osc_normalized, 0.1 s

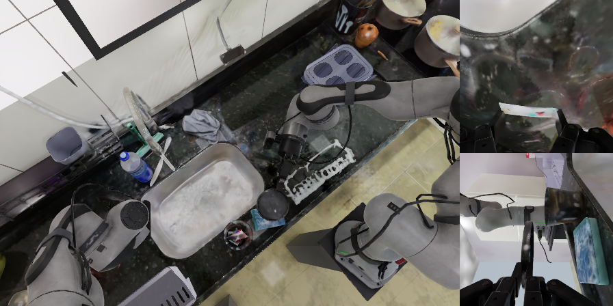R 299 -196 125, -56 82 -3, 2 -3 -100, 10. L 556 331 58, 31 42 -85, -85 53 -4, 64. Camera 254 44 1027, 25 -19 -95, -61 -80 0

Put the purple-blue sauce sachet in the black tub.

[0.000, 0.000, 0.000, 0.000, 0.000, 0.000, 1.00, -0.061, -0.070, 0.015, -0.041, 0.002, 0.061, 0.45]
